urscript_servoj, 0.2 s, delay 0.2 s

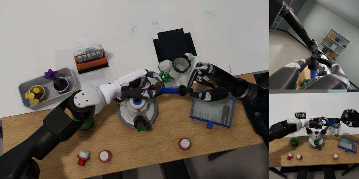R joints -37 -35 16 5 45 -17 35, 414 -110 312, -38 92 13, 78 24 58, 13, tips 1 97 166, 0 134 177, -12 94 122, -29 102 125, -46 105 121. L joints -66 32 -65 13 -74 8 -15, 451 -51 241, -56 -82 8, 82 -57 -10, 13, tips -2 110 156, -2 151 161, 11 110 106, 31 106 108, 49 108 108. Camera 181 63 1005, 34 -5 -94, -15 -99 0
servoj([-0.6383, -0.6115, 0.2868, 0.0893, 0.7939, -0.2999, 0.6098]) # right
rq_move(218) # right
set_thumb([0.001, 0.097, 0.166]) # right
set_index([0.000, 0.134, 0.177]) # right
set_middle([-0.012, 0.094, 0.122]) # right
set_ring([-0.029, 0.102, 0.125]) # right
set_little([-0.046, 0.105, 0.121]) # right
servoj([-1.1528, 0.5560, -1.1350, 0.2266, -1.2912, 0.1384, -0.2642]) # left
rq_move(219) # left
set_thumb([-0.002, 0.110, 0.156]) # left
set_index([-0.002, 0.151, 0.161]) # left
set_middle([0.011, 0.110, 0.106]) # left
set_ring([0.031, 0.106, 0.108]) # left
set_little([0.049, 0.108, 0.108]) # left

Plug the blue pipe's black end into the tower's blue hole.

servoj([-0.6379, -0.6115, 0.2852, 0.0885, 0.7939, -0.2973, 0.6098]) # right
rq_move(163) # right
servoj([-1.1534, 0.5526, -1.1356, 0.2222, -1.2915, 0.1400, -0.2564]) # left
rq_move(255) # left
